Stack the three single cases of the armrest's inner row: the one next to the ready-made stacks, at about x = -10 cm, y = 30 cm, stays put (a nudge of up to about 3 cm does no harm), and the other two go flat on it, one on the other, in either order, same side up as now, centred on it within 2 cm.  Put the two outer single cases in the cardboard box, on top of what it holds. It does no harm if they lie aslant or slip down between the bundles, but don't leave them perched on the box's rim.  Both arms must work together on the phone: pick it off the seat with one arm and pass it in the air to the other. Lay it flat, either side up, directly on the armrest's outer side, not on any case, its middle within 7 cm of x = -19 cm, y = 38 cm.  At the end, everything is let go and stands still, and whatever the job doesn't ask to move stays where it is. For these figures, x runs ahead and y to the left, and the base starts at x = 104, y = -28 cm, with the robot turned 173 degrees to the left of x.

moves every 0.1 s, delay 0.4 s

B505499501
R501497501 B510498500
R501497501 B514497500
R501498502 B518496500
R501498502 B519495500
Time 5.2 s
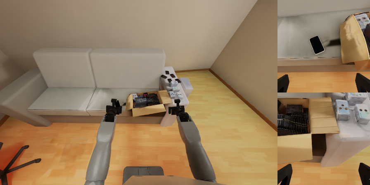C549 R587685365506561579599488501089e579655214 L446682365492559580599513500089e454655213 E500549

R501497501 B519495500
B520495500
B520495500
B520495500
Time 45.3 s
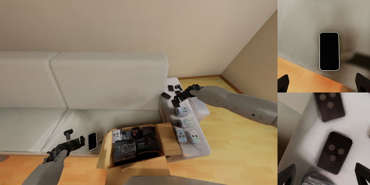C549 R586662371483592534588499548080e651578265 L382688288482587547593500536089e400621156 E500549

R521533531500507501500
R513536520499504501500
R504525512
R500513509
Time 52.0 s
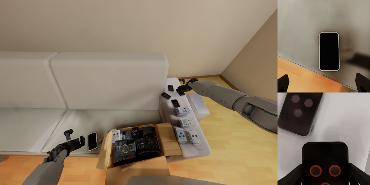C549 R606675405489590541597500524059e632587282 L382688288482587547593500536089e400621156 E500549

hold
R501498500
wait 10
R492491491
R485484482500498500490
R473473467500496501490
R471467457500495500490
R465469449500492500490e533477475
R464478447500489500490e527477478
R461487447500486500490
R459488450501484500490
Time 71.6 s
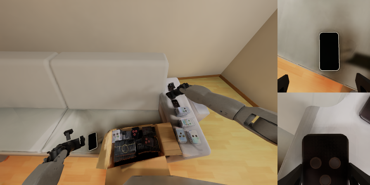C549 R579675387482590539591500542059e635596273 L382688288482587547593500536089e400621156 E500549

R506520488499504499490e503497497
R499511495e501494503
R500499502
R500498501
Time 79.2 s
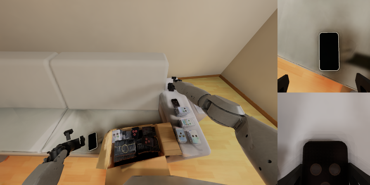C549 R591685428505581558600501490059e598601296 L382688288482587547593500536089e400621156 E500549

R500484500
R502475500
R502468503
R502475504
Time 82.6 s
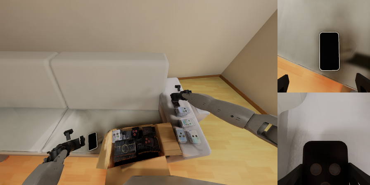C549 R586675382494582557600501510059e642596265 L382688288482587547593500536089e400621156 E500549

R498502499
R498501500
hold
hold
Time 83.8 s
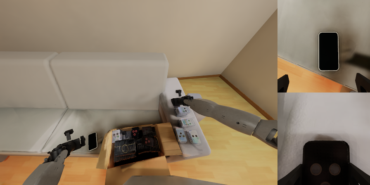C549 R587681375493583556599500512066e646596260 L383689288482587547593500536089e400621157 E500549

R500445496501500500515 L500551511
R496444492501501500515 L502548509
R490454485501500500509 L503540505
R488462484 L501533503
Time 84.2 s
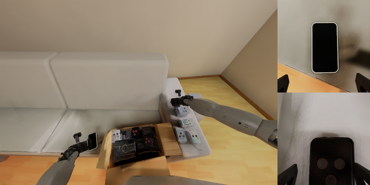C549 R585676373493583555599500513075e647594259 L386710289482587546593500536089e399624162 E500549

R492475487 L499520503
R497483491 L499511504
R501490496 L499504502
R503494499 L500500503
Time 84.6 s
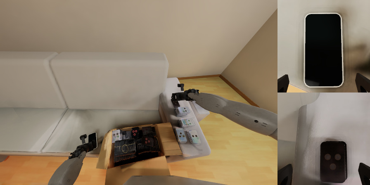C549 R582656370493582557599500512089e652588257 L387728290482587546593501536089e402630169 E500549

R504496500 L502499501
R503497500
R503497500
R501498500
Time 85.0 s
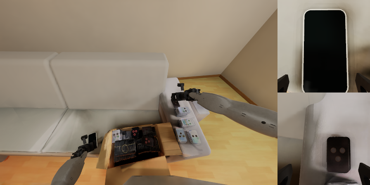C549 R579652367492582556599501513089e653586256 L386733291481587546593501537089e403632172 E500549

R500498500
hold
hold
hold
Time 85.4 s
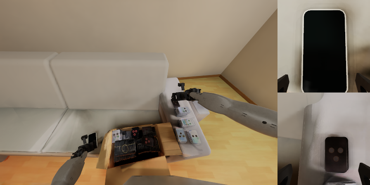C549 R580652367493582556599500512089e653586256 L386733291481587546593501537089e403632172 E500549

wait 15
L499500502
L499503504
L499503505
L499502506500499500500
L498502506
L499503505
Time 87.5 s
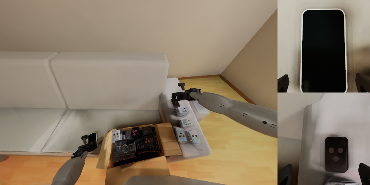C549 R580652367493582556599500512089e653586256 L386734292481587546593501536089e403633172 E500549

L499503505
L499503505
L499503505
L499503505
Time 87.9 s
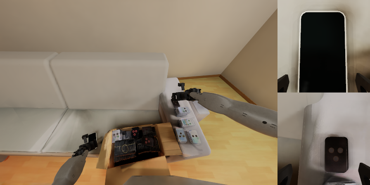C549 R580652367493582556599500512089e653586256 L386735294481587546593500537089e404634175 E500549

L499505504
L499504503
L499504502
L499505501
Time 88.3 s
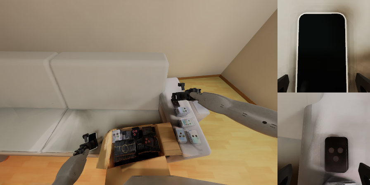C549 R580652367493582556599500512089e653586256 L386737295481587546593501537089e404635177 E500549

L500504500
L500504500
L500505500
L500504500
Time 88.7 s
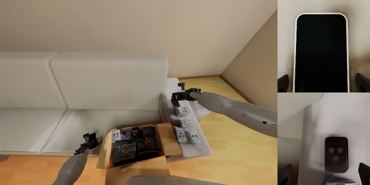C549 R580652367493582556599500512089e653586256 L385739296481587546593501537089e405636179 E500549

L500502500
L500502501
L499503500
L500504500
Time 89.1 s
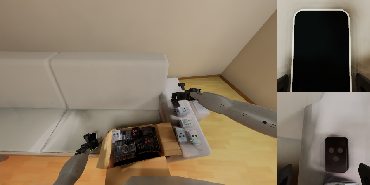C549 R580652367493582556599500512089e653586256 L385742296481587546593501537089e405637180 E500549

L500500500
hold
L500499499
L500498499
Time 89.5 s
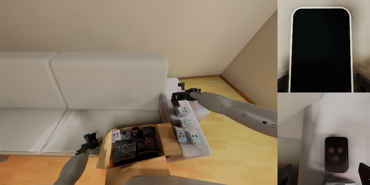C549 R580652367493582556599500512089e653586256 L385743296481587546593501537089e406637180 E500549

L501498498
L501498498
L500498499500500500460
L500499499500500500460
L500499499500500500467
L500498500500500500467
L500498499500500500467
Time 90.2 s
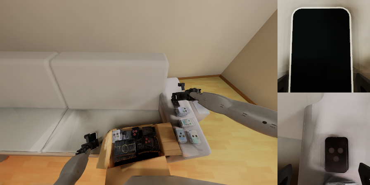C549 R580652367493582556599500512089e653586256 L385743297481587546593501537084e406637180 E500549

L500488499
L500478500
L499466501
L497461502
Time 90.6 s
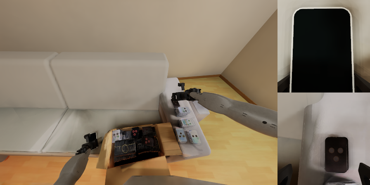C549 R580652367493582556599500512089e653586256 L385743296480587546593501537080e406637180 E500549

L496472503
L498487503
L499496501
L498498500
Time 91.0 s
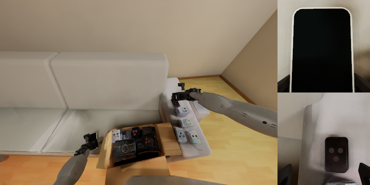C549 R580652367493582556599500512089e653586256 L387736295482587545593500537080e405635176 E500549

L499498501
L499497501
L499497501
L499497502
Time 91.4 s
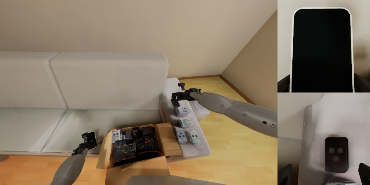C549 R580652367493582556599500512089e653586256 L387731295482587546593501536080e403633174 E500549

L499498501
L500498501
L500498501
L500498501
L500498501
L500498501
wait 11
R498498499500500502500 L501486500501501498490
R496497498500499503500 L503473501502502496490
R492495496501498508500 L505452502504505492490
R489493495502497511500 L507441500505506490490
R488493492503497514500 L508435497505507490490
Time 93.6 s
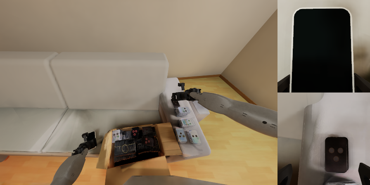C549 R580652367493582556599500512089e654586255 L387731296482587546593500537080e403633174 E500549

R486494490503497515500 L509436496504507490490
R485494489503496516500 L512438496504508489490
R485493489503496516500 L511438497504507489490
R486492490503497516500 L515438500505507488490
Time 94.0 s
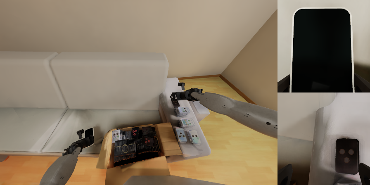C549 R575649365480580557598512517089e655585253 L388711298493585553594488532080e398627168 E500549

R485493490503497516500 L519438501506508488490
R484493490503496516500 L526441503506509486490
R484493489503496516500 L530443504506509486490
R484493489503496516500 L539448509507509485490
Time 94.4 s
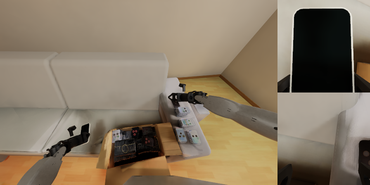C549 R567646362459570559591533523089e657584248 L391686298510581558593472523080e391617161 E500549

R484493490503496516500 L546451511508509484490e490491505
R484494490503496516500 L552459514508509483490e489494511
R484493491503497516500 L556464516508510483490
R484494491503497516500 L559472519508509484490
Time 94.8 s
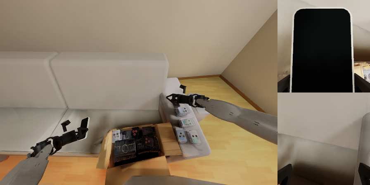C549 R560643358441555559579552531089e659585245 L400663301531571563588453510080e388612159 E500549

R483493491503496516500 L562475521509509484490
R481494491503496516500 L563480522509508484490e494509529
R480493491503496516500 L561483522509508484490e494510532
R481493490503496517500 L559485522508508486490
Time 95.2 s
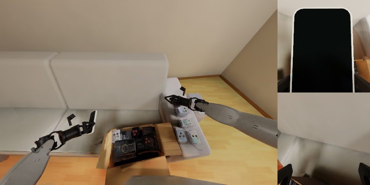C549 R553639354426537557563567538089e659587243 L420648306552555565576435494080e385612163 E500549

R481493490503496517500 L558485524508507486490
R480494491503496516500 L562484525509507484490
R478494491503496516500 L565484524510508484490
R474493492503496517500 L568484525510508483490e534536540
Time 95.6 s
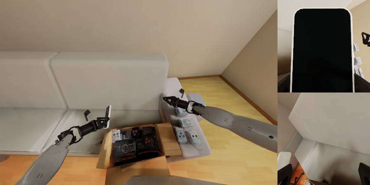C549 R545636350417516553543578545089e657591242 L446644313569536562559422479080e386619173 E500549

R472493492503496517500 L570483526510509482490e540537543
R470496493502496514500 L571482527510509482490e547537545
R469497495502497511500 L573483527510509482490e552536546
R474497498501498507500 L570483526509508482490e553531544
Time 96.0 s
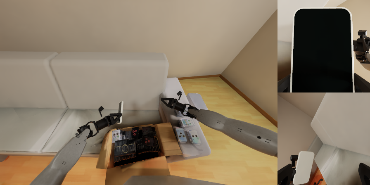C549 R538632346412494548522583551089e653598244 L468642320580518558543416467080e393629185 E500549

R478497499501499505500 L565483524508507483490e551526542
R484498499 L551485519507506487490
R487499500 L537487514506505490490
R492500500 L521490510504503493490
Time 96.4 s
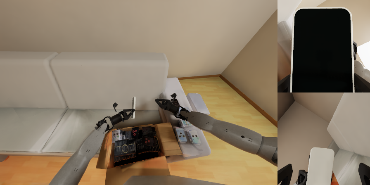C549 R527631344413477543504584554089e646606247 L491639329586496550522413455080e407641199 E500549

R495499501 L513494507502501496490
R497499501 L507494501501501497490
L504496498
L502496497
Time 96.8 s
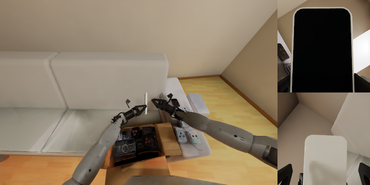C549 R521630344413473542501584555089e643610249 L511636335588478542504415447080e422649211 E500549

L502496498
L501496498
L501497498
L501497499
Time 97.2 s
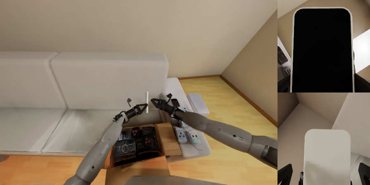C549 R520630344413473542501584555089e642610249 L512636336588477542503416447080e424649213 E500549

L501498499
L500498500
L500498500
hold
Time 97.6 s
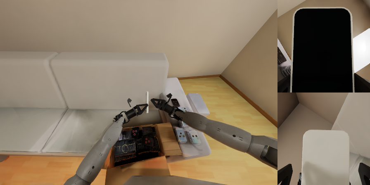C549 R520630344413473542501584555089e642610249 L513635336588476541502416446080e424649213 E500549

L500498500
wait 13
R497498500
R494498501
R493498501500500501500
R493497501
R493497502
R494498502
R493498502
